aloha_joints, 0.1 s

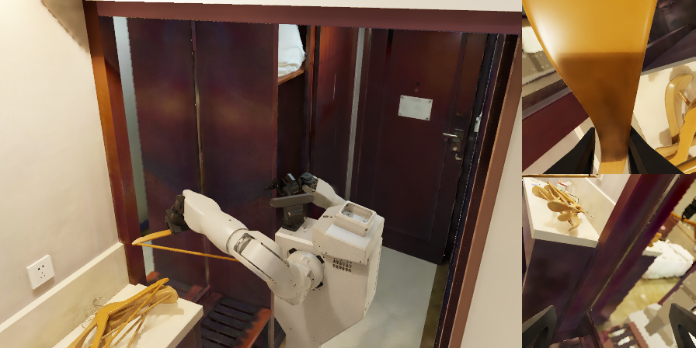R joints 21 -60 -60 143 -67 -32 46, 319 -238 248, 50 86 -12, 80 -40 46, 89. L joints 15 135 8 -116 46 -2 55, 481 297 294, 55 -20 -81, -72 38 -58, 25. Torso joints -310. Base. Head -43 18. Camera -534 1448 1196, 43 -81 -40, -88 -47 0
[0.257, 2.364, 0.144, -2.019, 0.808, -0.031, 0.961, 0.28, 0.374, -1.054, -1.045, 2.492, -1.163, -0.561, 0.809, 0.99, -0.310, 0.000, 0.000, 0.000, -0.754, 0.312]

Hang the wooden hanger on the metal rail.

[0.247, 2.338, 0.220, -2.046, 0.818, -0.067, 0.880, 0.00, 0.374, -1.024, -0.937, 2.478, -1.249, -0.471, 0.773, 0.99, -0.310, 0.000, 0.000, 0.000, -0.754, 0.312]
